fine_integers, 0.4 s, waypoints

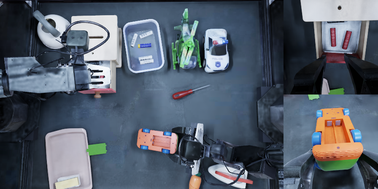R -92 -71 46, 13 82 -55, 99 -16 0, 60. L 99 175 138, 18 13 -98, 5 -99 -12, 34. Camera -11 -10 749, 11 4 -99, 1 -100 -4
-9192,-7092,4569,-17706,-15134,-9502,5970,9921,17522,13843,-30045,-543,-2800,3372

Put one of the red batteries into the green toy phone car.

-9204,-7103,4592,-17861,-15185,-9498,1883,11047,17366,13718,-30161,-648,-2528,3368
